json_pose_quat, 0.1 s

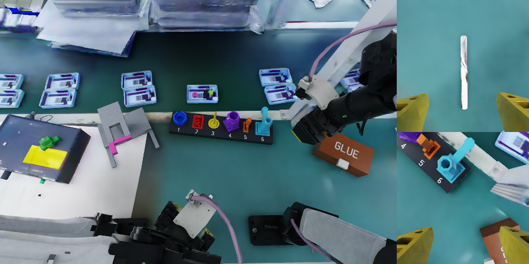R 240 -278 149, 22 15 -97, 61 -80 2, 69. L 23 19 70, 35 -28 -89, -62 -78 1, 69. Camera 22 2 590, 41 -1 -91, -2 -100 0
{"right": {"position": [0.240, -0.278, 0.149], "rotation": [0.035, -0.939, -0.318, -0.127], "gripper": 0.069}, "left": {"position": [0.023, 0.019, 0.070], "rotation": [0.079, 0.919, -0.320, 0.217], "gripper": 0.069}}

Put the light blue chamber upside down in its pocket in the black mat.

{"right": {"position": [0.237, -0.277, 0.149], "rotation": [0.041, -0.940, -0.316, -0.125], "gripper": 0.070}, "left": {"gripper": 0.070}}
